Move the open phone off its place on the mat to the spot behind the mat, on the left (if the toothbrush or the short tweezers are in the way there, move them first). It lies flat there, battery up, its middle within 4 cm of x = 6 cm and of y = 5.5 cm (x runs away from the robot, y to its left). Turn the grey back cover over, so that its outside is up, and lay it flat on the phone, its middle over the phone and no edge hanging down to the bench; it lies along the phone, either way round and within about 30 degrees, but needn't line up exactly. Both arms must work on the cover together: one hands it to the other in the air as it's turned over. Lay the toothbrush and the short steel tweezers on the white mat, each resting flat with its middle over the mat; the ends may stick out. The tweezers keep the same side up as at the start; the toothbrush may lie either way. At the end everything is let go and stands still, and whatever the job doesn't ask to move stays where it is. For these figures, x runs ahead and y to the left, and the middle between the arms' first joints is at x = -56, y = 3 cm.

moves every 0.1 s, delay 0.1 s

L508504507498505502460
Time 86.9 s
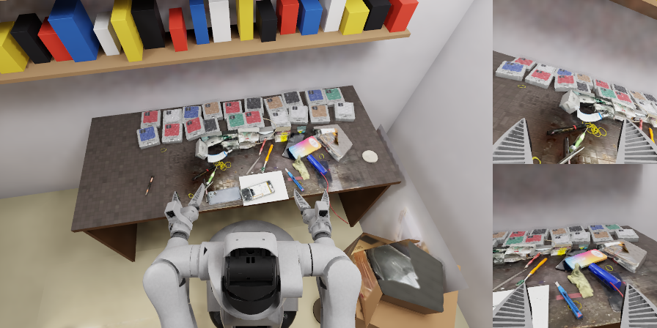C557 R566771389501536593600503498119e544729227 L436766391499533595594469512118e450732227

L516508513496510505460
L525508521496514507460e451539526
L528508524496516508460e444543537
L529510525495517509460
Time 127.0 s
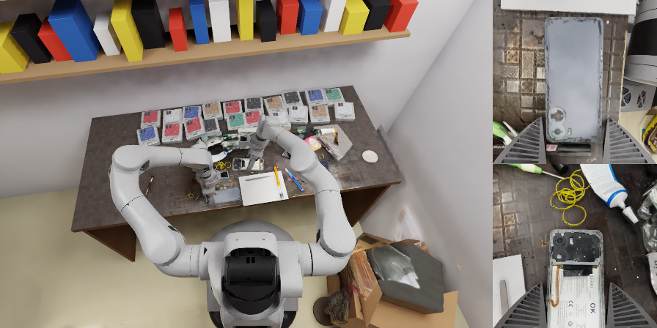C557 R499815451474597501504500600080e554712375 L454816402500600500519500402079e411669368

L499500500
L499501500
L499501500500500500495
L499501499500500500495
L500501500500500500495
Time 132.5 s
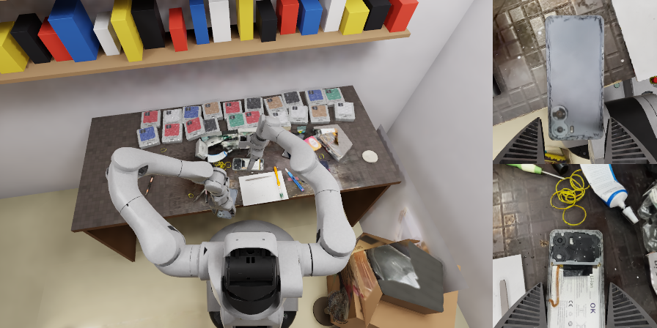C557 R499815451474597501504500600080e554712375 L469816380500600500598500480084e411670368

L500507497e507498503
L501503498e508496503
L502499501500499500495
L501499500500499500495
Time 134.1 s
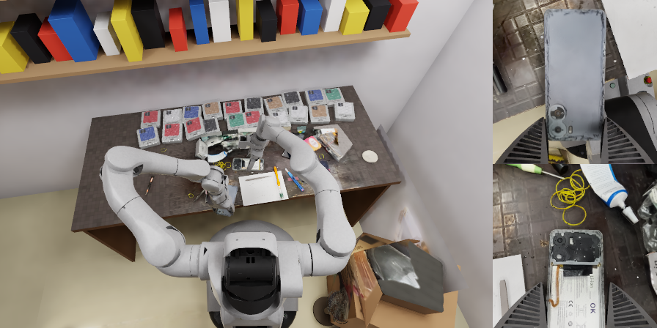C557 R499814450474597500504501600080e557710376 L470809381507600502597494478073e405665362

R501461496498503508500 L511478510507505482500e460495465
R501465490496505513500 L512478514508505482500
R507473486494507516512 L511481512507504482500
R506477485493507517512 L511482511506504482500
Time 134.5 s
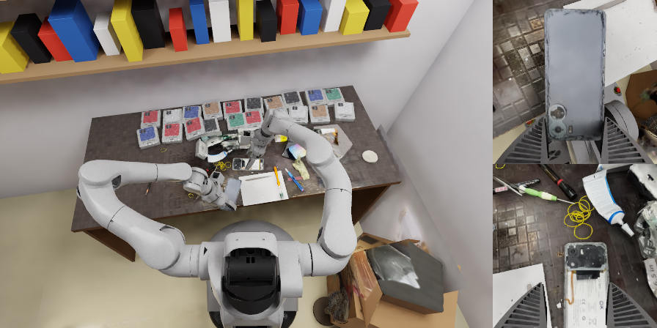C557 R498801445460591496508508599084e570703376 L475802385532594510591473469073e391665349

R505480484493506517508 L510482511506504482500
R503481483493506518500 L509483512507504482500
R503482481493506518500 L509484512507504482500
R505483481493507518500 L509484511507504482500
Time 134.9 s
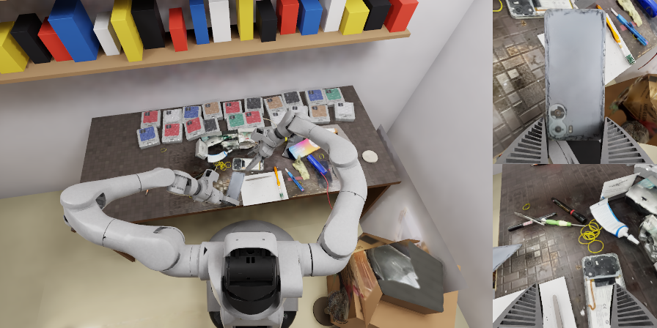C557 R498793438438578492513520597091e586705371 L480795388556582515578454458073e380673336

R504482481493507518500 L508485511506504482500
R504483481493506517500 L508485510506504482500
R503483481493506517500 L507486511506503482500
R503482481493506518500 L508487511506504482500e501507506
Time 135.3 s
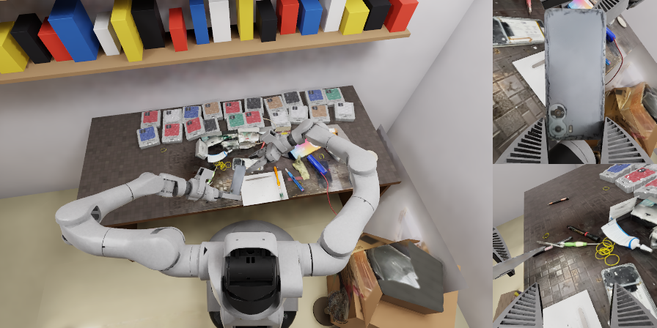C557 R499785430420560492515533593091e599709363 L484788393576563517561440448073e377679330

R504483481493506518500 L508488510506504482500e506504517
R503483481493506518500 L508486512507505483500
R503483480492506518500 L508488510507505483500
R503483480492506517500 L508491508507505484500
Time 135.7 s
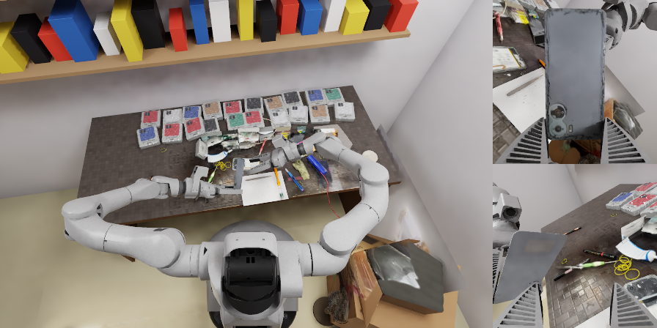C557 R499777423407537494512546588091e607716354 L488780397591539516540433438073e379683337

R504483481493507517500e516521471 L508492506506505483500
R503483481493507518500e514522471 L509492506506505483500
R505488477492506518500 L509494505505506483500
R504486478492506517500 L510493504505506483500
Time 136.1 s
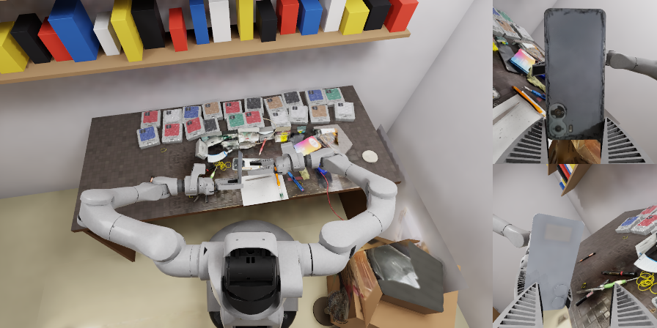C557 R500770415401513500507557582091e612722343 L492773402598513512518432429073e386692349

R503484481493506516500 L510495504505505484500
R503485482493506516500 L510495503505505484500
R502491490496503510500 L506501500503503491500
R501498496499501503500 L503507497
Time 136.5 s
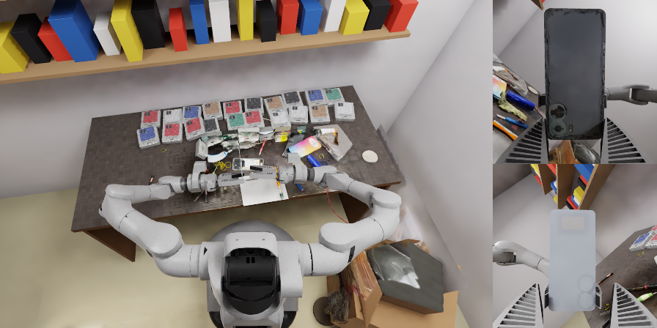C557 R501764408400494506500565576091e615726336 L495770404600492506500436423073e394703358

R501498501 L501502499
R500498502
R500499502
R500499502
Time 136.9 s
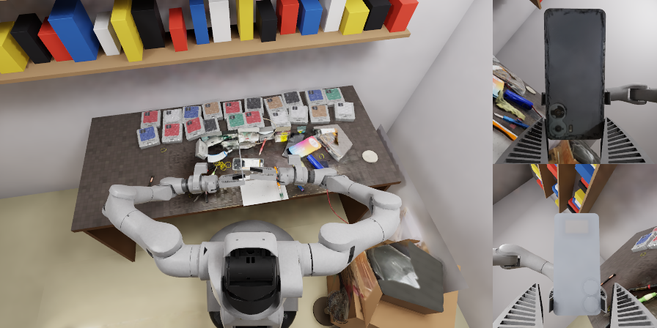C557 R501764408400493506500565576091e616727335 L495771403600492506500436423073e395705358

hold
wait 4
R493499500
R487499500
R485497499
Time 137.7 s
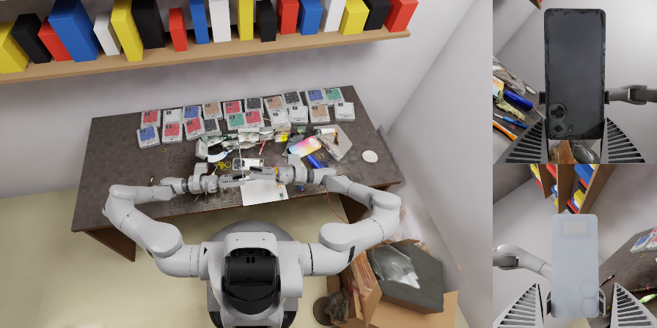C557 R499764409400494507501565576091e615727336 L495770403600492506500436423073e395705358

R490498499
R492498499
R492498499
R492498499
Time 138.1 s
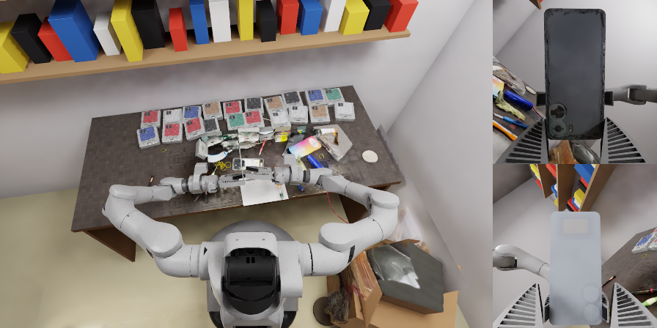C557 R495764409400493507501565576091e614728337 L495770403600492506500436423073e395705358

R493498499
R493498500
R493498500
R493498499
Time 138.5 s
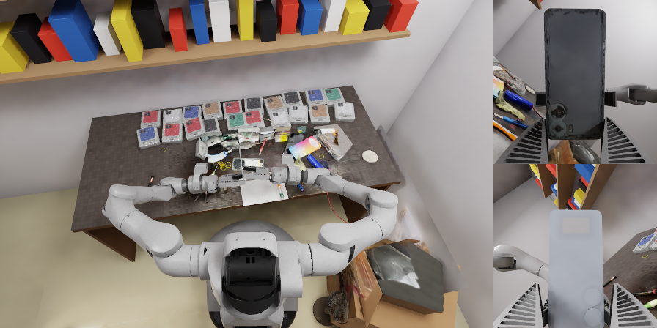C557 R493764409400493507501565576091e614728337 L495770403600492506500436423073e395705358

R495498499
R498498499
R499498500
R500498500500500500495
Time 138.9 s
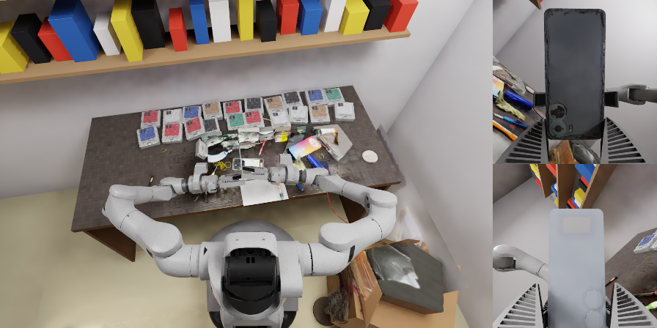C557 R492764409400493507501565576091e613728338 L495770403600492506500436423073e395705358

R500499500500500500495
R500499499500500500493
R500499500500500500493
R500499500500500500493
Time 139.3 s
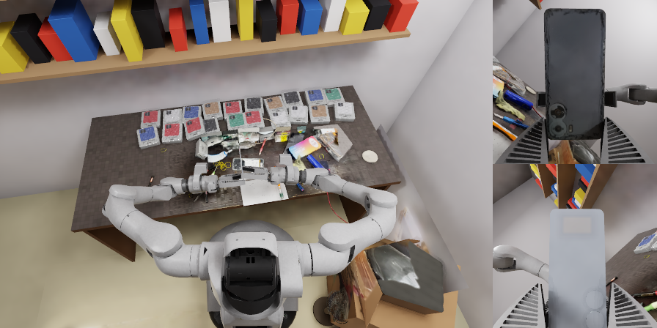C557 R492763409400493507501565576080e614728337 L495770403600492506500436423073e395705358

R500500500500500500493
R500500500500500500493
R500500500500500500493
R500499499500500500493
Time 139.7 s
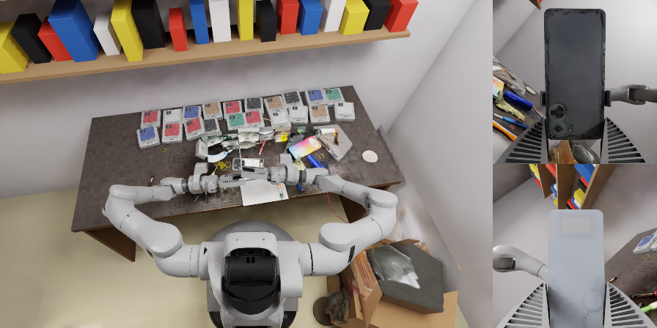C557 R492764409400493507501565576071e614728337 L495770403600492506499436423073e395705358

R500499499500500500493
R500499499500499500495
R499500499500499500495
R499500499500500500507e499504498
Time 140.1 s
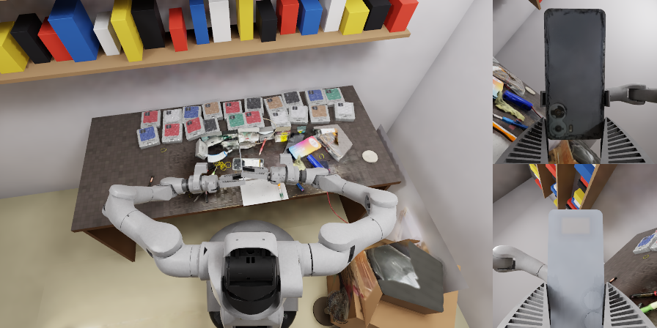C557 R492763409400493507501565576071e614728337 L495770403600492506499436423073e395705358

hold
R500501498 L499502500
L499502500
hold
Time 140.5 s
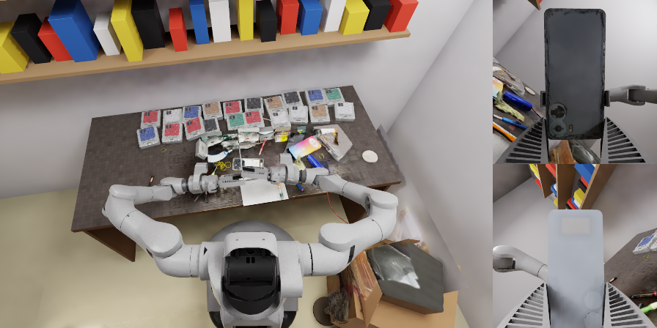C557 R492763409400494507501565576071e614729337 L495770403600492506499436423073e395705358

L499502501
L499502501
hold
L500502501500500501515
L500501501500500501515
L500501500500500500510
hold
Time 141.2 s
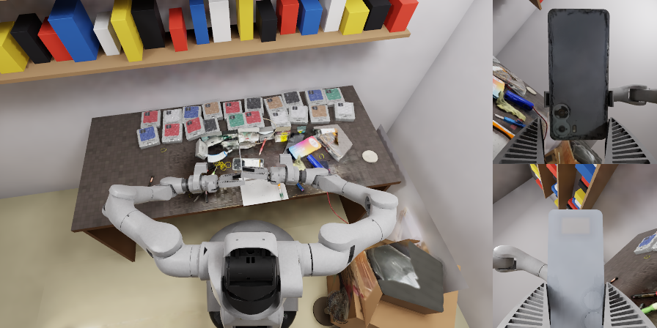C557 R492763409400493507501565576071e614729337 L495771404600493506500436423086e395705358

hold
hold
hold
L488499500
L475501499
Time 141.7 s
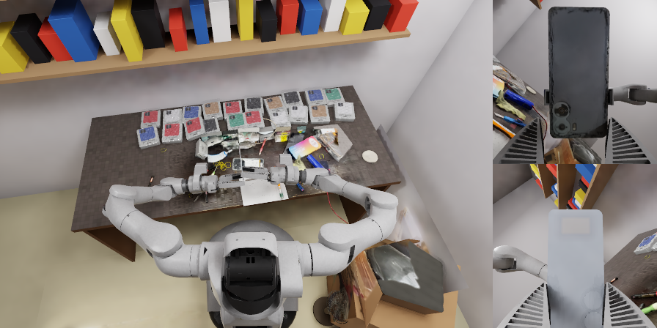C557 R492763409400493507501565576071e614728337 L494770403600492505499436423086e394705357

R501507506502498495500 L465503499501499502500
R503512511504496489500 L462503497502498504500e479496479
R502507513505496489500 L467501497503498504500e480496478
R502507514505496489500 L465504495502497504500
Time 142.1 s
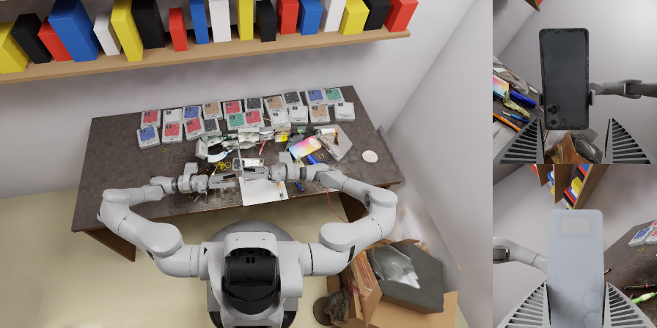C557 R493767412400504503505561579071e613726340 L481770403600495507502439421086e390704353

R503511515505496487500 L464503494504497505500
R503509514505496489500 L468500497504497505500
R503510515506495487500 L471498497504498504500
R503515516506494484500 L470499496504498504500
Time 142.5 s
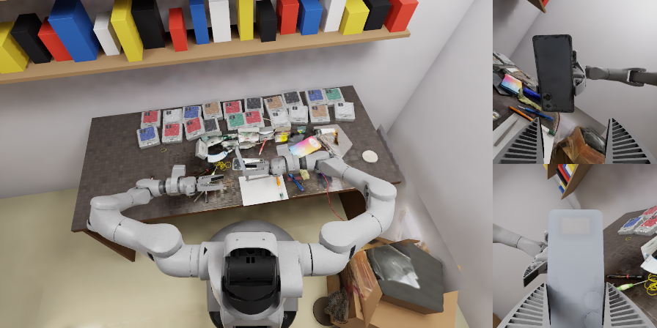C557 R495773417402522498510554583071e610722347 L469770401600501509508444417086e384701345

R503515519507494482500 L479503496501498502500
R504515520507494482500 L491505495
R504514520507493482500e481488524 L498506494
R503514520507493482500e479489524 L499505495
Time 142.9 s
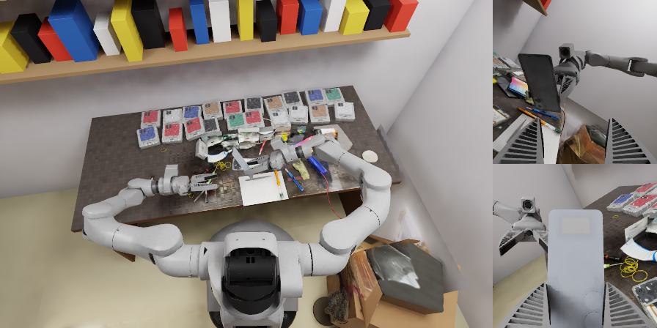C557 R498781425412547493516542589071e605716356 L464770401599502511511446416086e381701340

R502514518507494483500 L499504496
R502514518507493483500 L499503497
R503515519507493482500
R502514519507493482500
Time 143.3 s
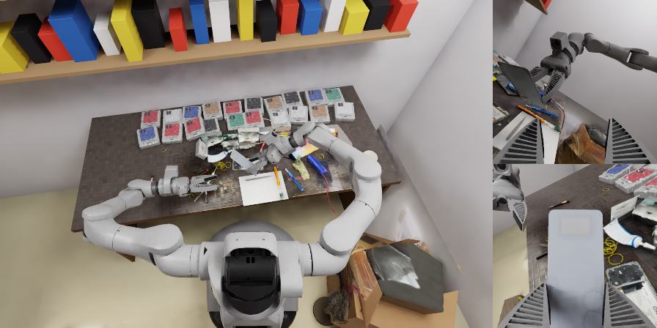C557 R500788432427568491517530594071e595711364 L464770400599503511511445417086e380702339

R502514518507493482500
R502514518507493482500
R502514518507493482500
R502515518507493482500
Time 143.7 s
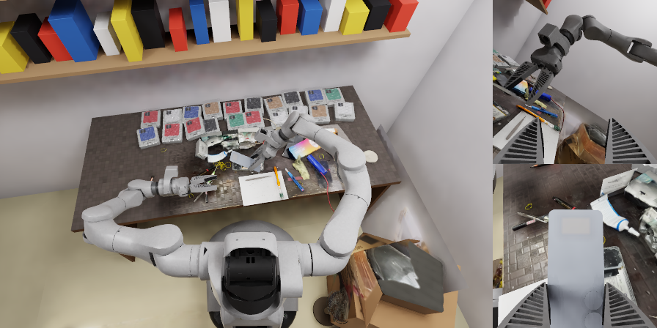C557 R503795440448585494514516598071e583706372 L464771400599503511511445417086e380703338

R502515518507493482500
R502515518507493482500
R501517517506493483500
R501519516506494484500
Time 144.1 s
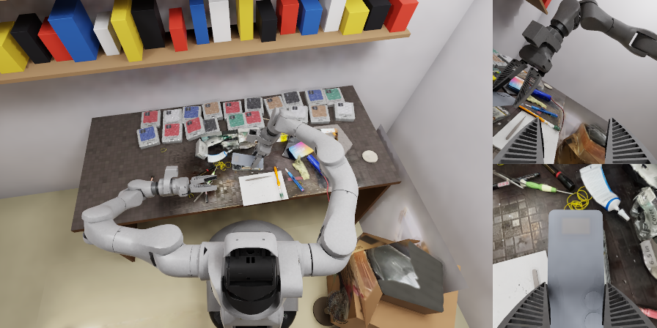C557 R505802448472596499508504600071e569705376 L464771400599503511511445417086e380703338

R498523509504496490500
R497528501501497495500
R499524499
R498517497
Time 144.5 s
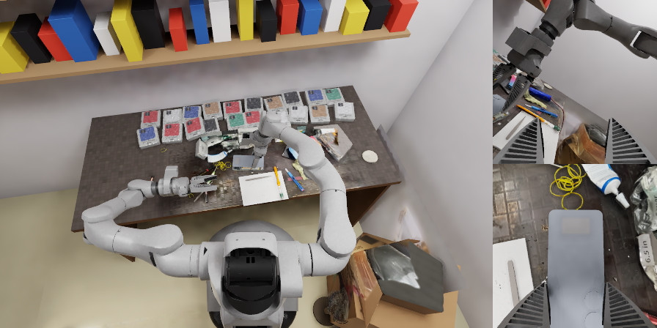C557 R505811451481598502505499600071e558709376 L464771400599503511511445417086e380703338

R499509497
R500504497
hold
hold
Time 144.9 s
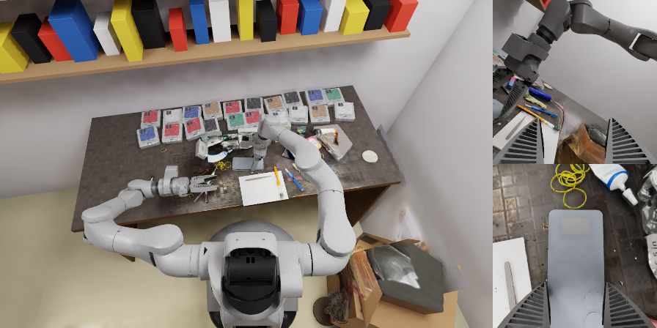C557 R505813450481598501505500600071e557711376 L464771400599503511511445417086e380703338

R501501500500500500514
R501501500500500500513
R500500500500500500509
hold
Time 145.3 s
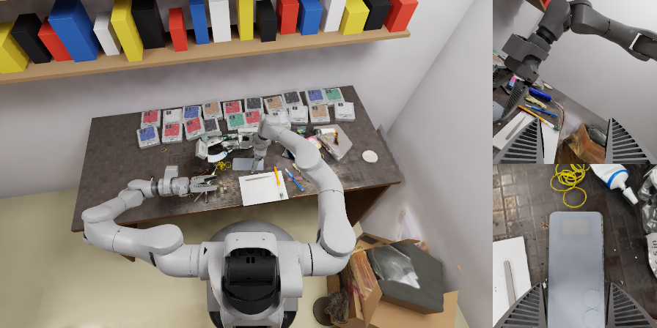C557 R505813450481598501505500600082e557711376 L464771400599503511511445417086e380703338

hold
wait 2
R500485499
R501470499
R504474502
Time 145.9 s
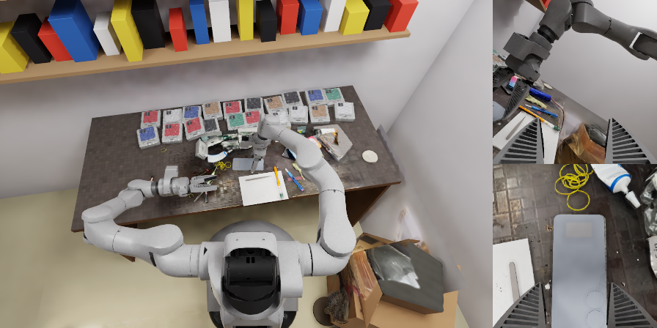C557 R505809449481598501504500600083e561708376 L464771400599503511511445417086e380703338

R512477497501504502500
R519476489501507505500
R525473490501507505500
R529476489501508505500
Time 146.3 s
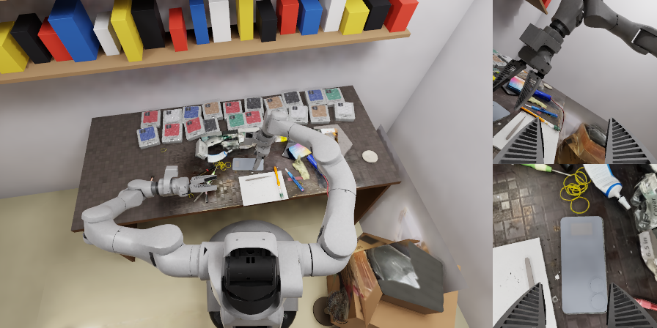C557 R510801446477597503510500600083e574700375 L464771400599503511511445417086e380703338

R527479488501508506500
R526482489501508505500e543498483
R522485491501506504500e533501485
R515496494500504502500
